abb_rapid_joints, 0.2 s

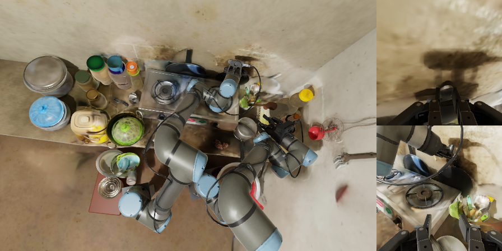R joints -154 -87 -124 -43 149 -71, 288 -561 299, 85 24 -47, 28 -96 0, 50. L joints -131 -133 -66 -12 91 -17, 620 -520 302, 65 -57 -50, -52 -82 25, 24. Camera 84 -5 1222, 25 -15 -96, -21 -97 10
T_ROB_R: MoveAbsJ [-153.6,-87.3,-123.6,-43.0,149.0,-71.3], vmax, fine, tool0;
T_ROB_R: g_MoveTo 50.3;
T_ROB_L: MoveAbsJ [-131.5,-133.1,-66.4,-12.0,90.8,-17.1], vmax, fine, tool0;
T_ROB_L: g_MoveTo 23.6;

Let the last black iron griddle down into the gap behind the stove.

T_ROB_L: MoveAbsJ [-131.5,-133.3,-66.5,-11.7,90.8,-17.1], vmax, fine, tool0;
T_ROB_L: g_MoveTo 0.0;
